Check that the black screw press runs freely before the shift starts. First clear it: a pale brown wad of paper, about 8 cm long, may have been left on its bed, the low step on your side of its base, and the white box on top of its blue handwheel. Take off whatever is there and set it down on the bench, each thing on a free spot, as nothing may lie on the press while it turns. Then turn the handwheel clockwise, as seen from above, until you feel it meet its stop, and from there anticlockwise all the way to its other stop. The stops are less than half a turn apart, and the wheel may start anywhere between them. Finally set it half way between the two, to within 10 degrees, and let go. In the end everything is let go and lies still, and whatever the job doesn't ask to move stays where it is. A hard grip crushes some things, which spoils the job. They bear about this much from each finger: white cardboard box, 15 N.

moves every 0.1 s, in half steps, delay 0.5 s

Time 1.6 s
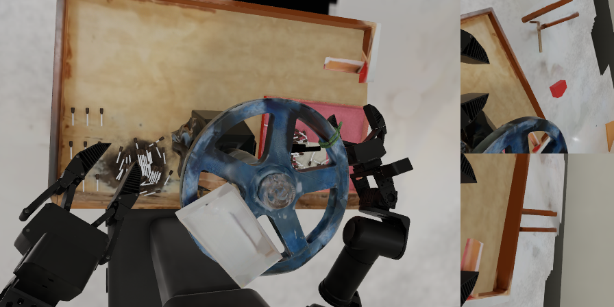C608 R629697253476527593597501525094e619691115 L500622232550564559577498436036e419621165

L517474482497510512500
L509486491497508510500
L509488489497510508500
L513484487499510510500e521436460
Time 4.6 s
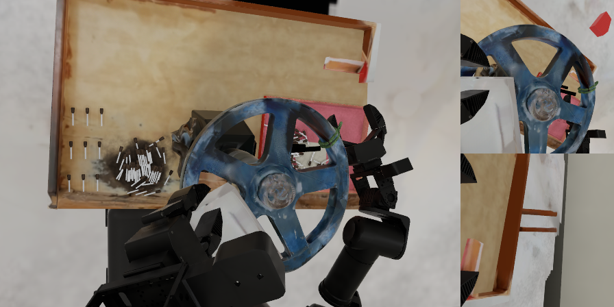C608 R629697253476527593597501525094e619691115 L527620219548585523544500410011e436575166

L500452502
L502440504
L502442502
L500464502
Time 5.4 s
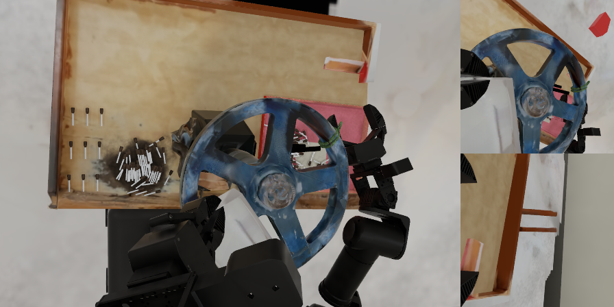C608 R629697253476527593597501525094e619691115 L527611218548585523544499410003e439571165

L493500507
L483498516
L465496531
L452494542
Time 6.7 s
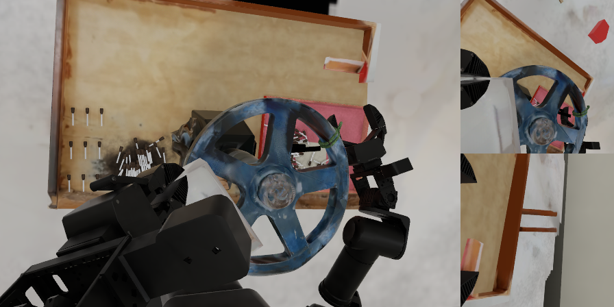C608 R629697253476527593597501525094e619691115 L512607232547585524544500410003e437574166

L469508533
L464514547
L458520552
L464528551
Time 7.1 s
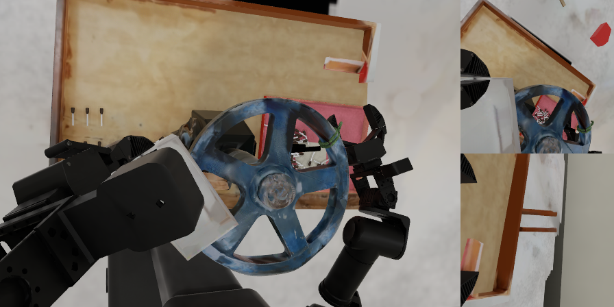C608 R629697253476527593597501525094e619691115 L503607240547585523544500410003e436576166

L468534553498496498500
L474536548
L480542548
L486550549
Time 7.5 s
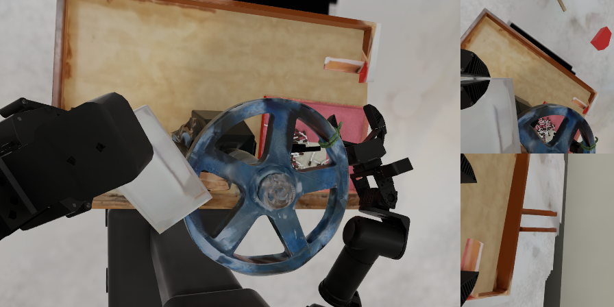C608 R629697253476527593597501525094e619691115 L498608247547585523544500410003e435577167

L488546541
L499550534
L507558534
L510554523
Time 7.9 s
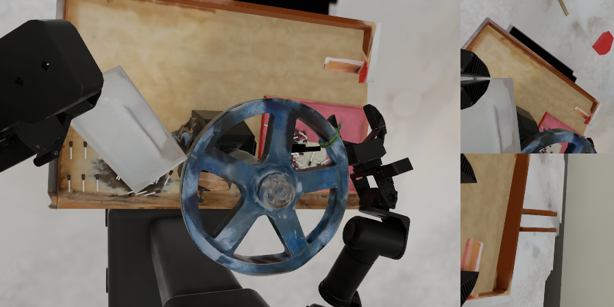C608 R629697253476527593597501525094e619691115 L491615259548585524545499411003e435580172

L518552519500498500500
L526558518
L529562512
L529562512
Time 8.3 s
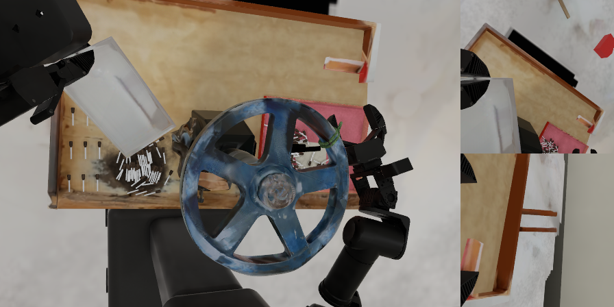C608 R629697253476527593597501525094e619691115 L491626267547585524546500411003e436584176

L531564511
L529562510e502536526
L529562510e504538526
L531564513
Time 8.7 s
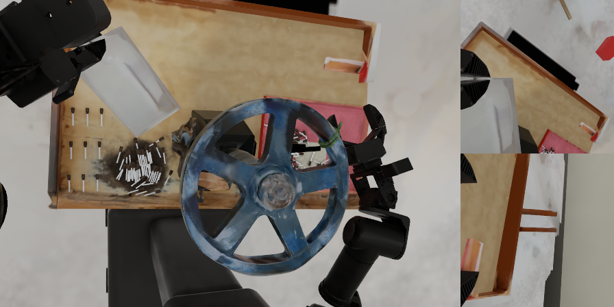C608 R629697253476527593597501525094e619691115 L494637271546585525547500412003e437588181

L529562512
L529560512
L527564514
L527562512
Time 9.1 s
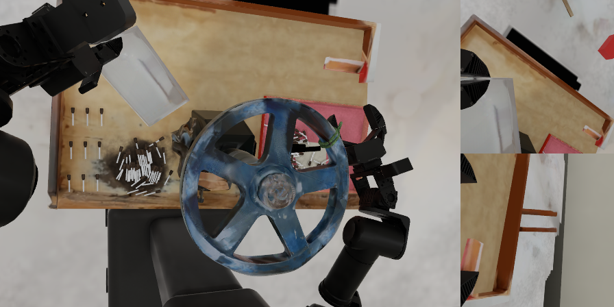C608 R629697253476527593597501525094e619691115 L500649274546585525547500412003e438593185

L527562512
L529564514
L527562512e516540525
L527562512e516542523
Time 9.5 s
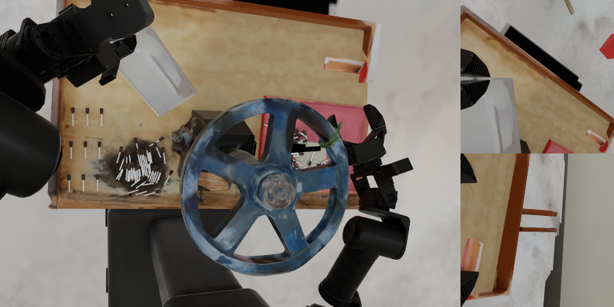C608 R629697253476527593597501525094e619691115 L506662277546585525547500412003e440598190

L529564514
L527560512
L525560514
L525564516
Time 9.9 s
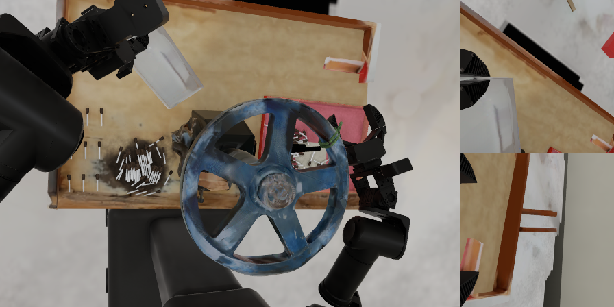C608 R629697253476527593597501525094e619691115 L510672279546585525547500412003e443603194

L525564512
L521566512
L521568512
L517566509e523546514
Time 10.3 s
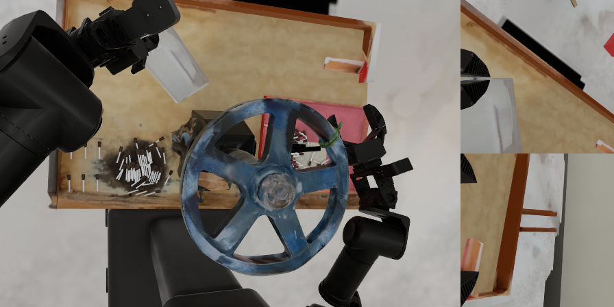C608 R629697253476527593597501525094e619691115 L516684282547585524547500412003e447610198

L513568507e519550510
L512564505
L510558503
L504536504
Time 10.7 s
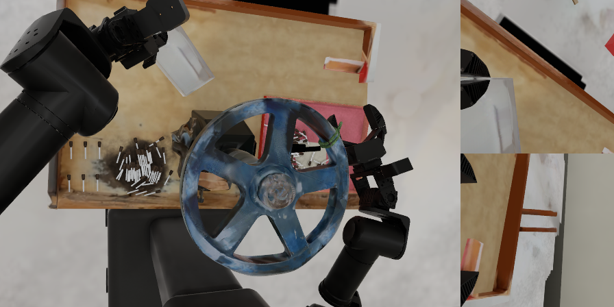C608 R629697253476527593597501525094e619691115 L522698286547585525547500412003e453618203

L500532500
L498530502
L498532500
L500524500
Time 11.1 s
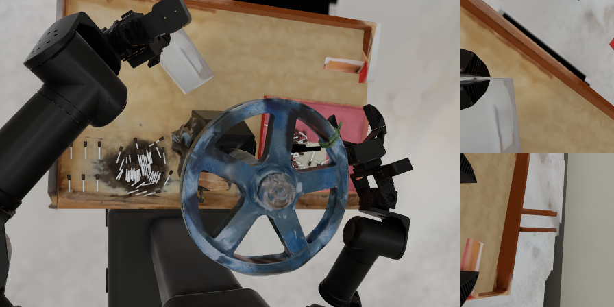C608 R629697253476527593597501525094e619691115 L525711287547585524547500411003e457626204

L500520498
L500516500
L498516500
L500516500
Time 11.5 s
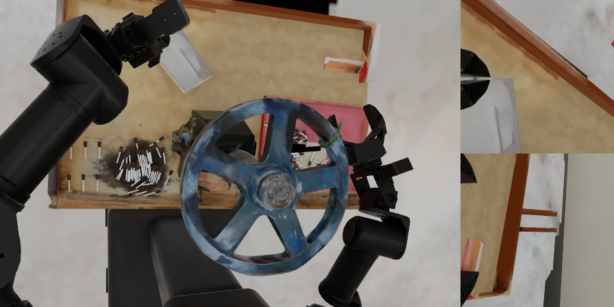C608 R629697253476527593597501525094e619691115 L525717287547585524547500412003e459629205

L498516500
L498512500
L498506500
hold
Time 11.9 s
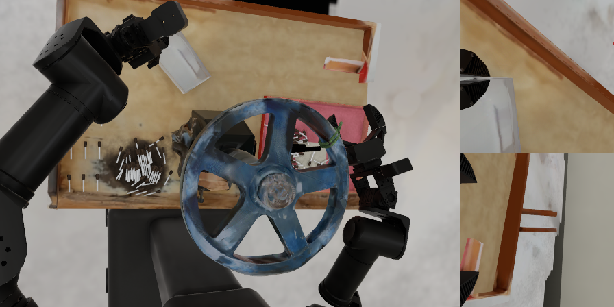C608 R629697253476527593597501525094e619691115 L525720287547585524547499412003e459631205

hold
hold
R496490498498496500460 L500502500500498500523
R492478497496494498460 L500500500500498500523
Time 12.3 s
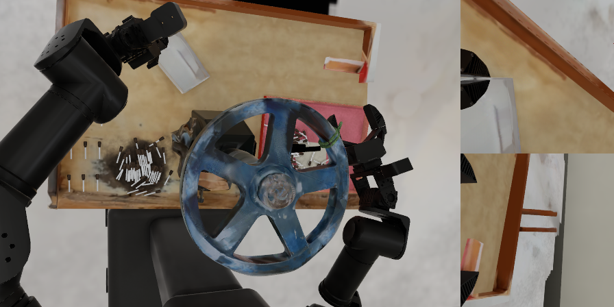C608 R629697253476527593597501525094e619691115 L524722287547585524547499412003e460632205

R486450495492488495460e565484510 L502490498500500500518
R477432492488482495460e584478525 L502480498500500500507
R488446497493488493460 L500480500
R478430496491484493460 L500464496
R465408487481474492466 L499446490
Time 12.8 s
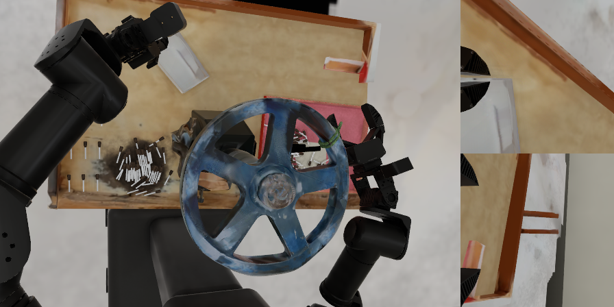C608 R629696252474529592596501527073e622690116 L524722287546585525547500412019e460632205

R465372489487468487480 L504430478502504498500
R465376489485470485494 L506430459504508496500
R471396492487476487500 L506452449502510496529
R474410496493478489500 L507470447502510496529
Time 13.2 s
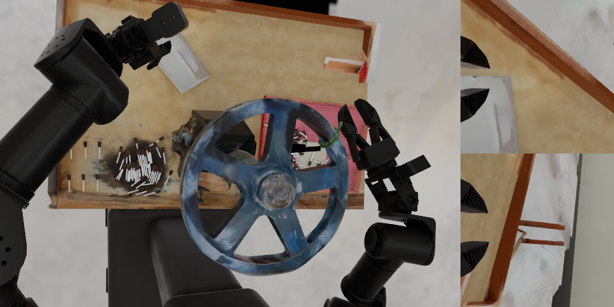C608 R624687250464540584593503538020e636686124 L524719286546585524547499412025e457629204

R477428494491480489500 L509480445502510496522e460504473
R498446498493490491500e567400526 L505486461502508496508e470508479
R496444498493490491500e553398528 L508492455502508496500
R484438495489484491500 L507496439502510496500
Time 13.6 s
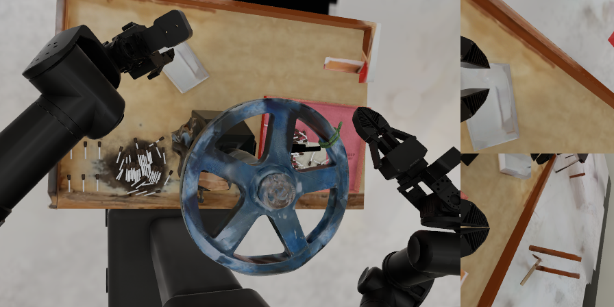C608 R617667247452552571584502555000e651676142 L525708280548584523544500410028e451624202

R484428497491484489500 L508496431501514494500
R490450497493488493500 L506498453502510496500
R490452499495488490500 L506500449502508496500
R481442494491484489500e508402525 L507498439502512496500
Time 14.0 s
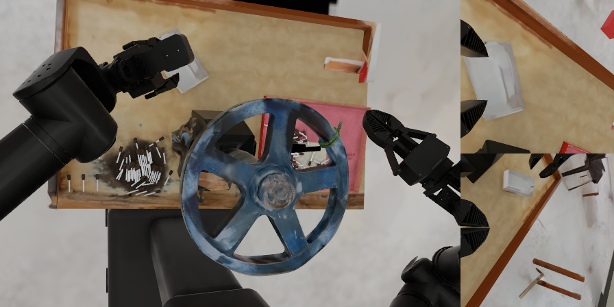C608 R611652245446560559575501567000e666653153 L526704269552583521537500407053e443624196

R479430492491482487500e502388526 L506500429500514496500
R490450497495490490500 L506498451502508496500e478514476
R486452495495488490500 L506496449502508496500e475516472
R475442490493482489500 L508496435501512494500
